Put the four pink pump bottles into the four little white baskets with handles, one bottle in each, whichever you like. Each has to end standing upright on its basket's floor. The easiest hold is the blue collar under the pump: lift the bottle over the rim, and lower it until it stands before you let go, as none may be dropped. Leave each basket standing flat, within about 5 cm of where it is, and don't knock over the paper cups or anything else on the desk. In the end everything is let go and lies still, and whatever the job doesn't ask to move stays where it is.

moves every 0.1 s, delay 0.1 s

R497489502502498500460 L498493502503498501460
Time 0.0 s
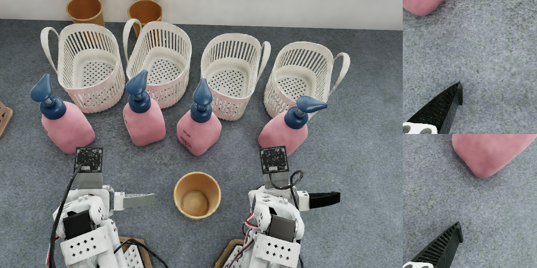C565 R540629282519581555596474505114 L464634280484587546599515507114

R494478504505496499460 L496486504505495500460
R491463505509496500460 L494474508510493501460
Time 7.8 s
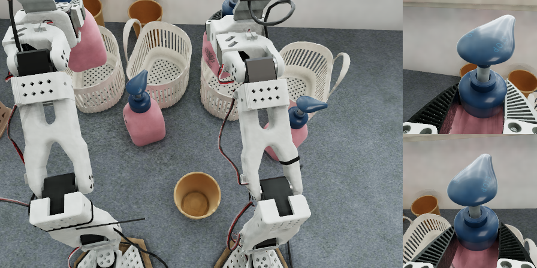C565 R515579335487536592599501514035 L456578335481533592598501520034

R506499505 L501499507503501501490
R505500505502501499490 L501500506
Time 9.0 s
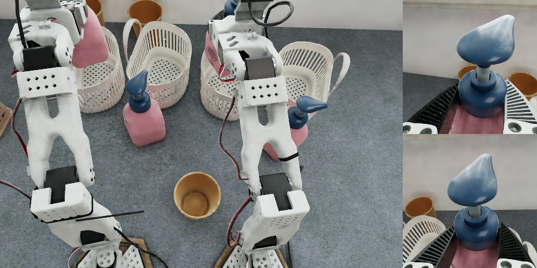C565 R516581337488536593599500513035 L456579338481532593598501519034

R503493499
R502493499
R502492499
R506498505504501499490 L495505506500499501490
R509503511505502498490 L490511511499498501490
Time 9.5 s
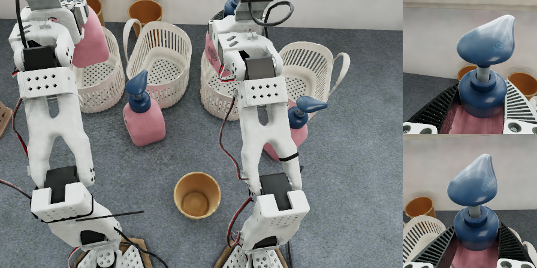C565 R516581337488535593599500512035 L456579338482531593598501519034

R509520510502502498490 L490522510498498502490
R507530507499501498490 L491528507500498503490
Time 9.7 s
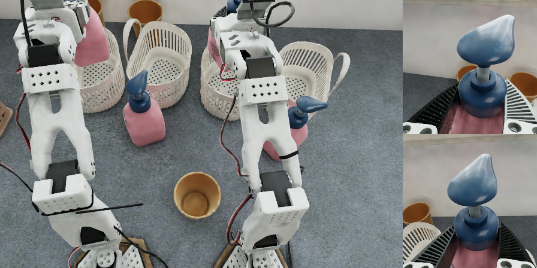C565 R518582340490532594599499511035 L456583341482532593598501519034

R505523502 L492525503498498502490
R504517502500501499490 L494524500
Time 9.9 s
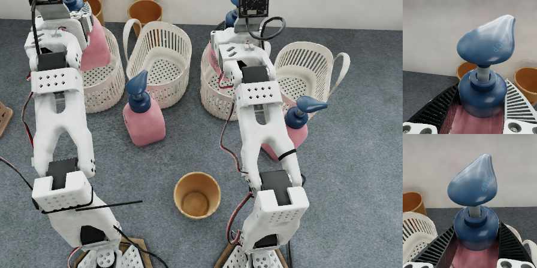C565 R518590341490536593599498511035 L455590343481533592598503519034

R502523502499500500490 L495529500499499501490
R502519501 L496529498496499500490
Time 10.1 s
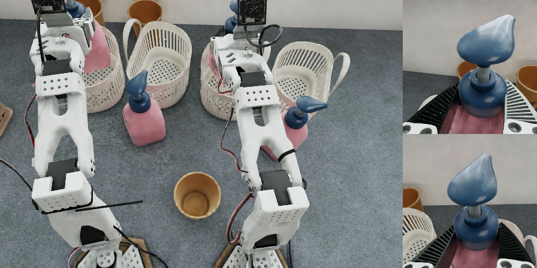C565 R519595341490536593599498511035 L455594343481532593598503519034

R501521501 L496525499
R499525502500500501490 L496530500499498499490
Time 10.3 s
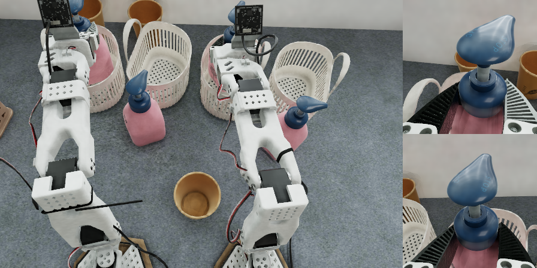C565 R519599341491537593599498511035 L455599343481533593598504519034

R499527501 L496529499497498497490
R500522501499500501490 L496524499497498497490
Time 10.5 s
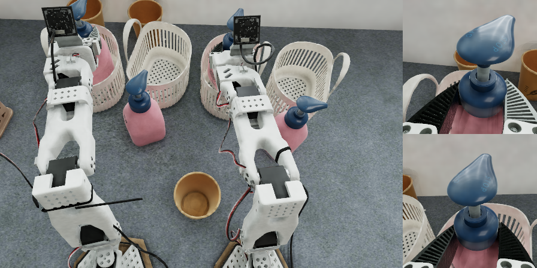C565 R519605342491538592599499511035 L455605344481533592598504519034

R499512501 L495514499
R499507501 L496509499
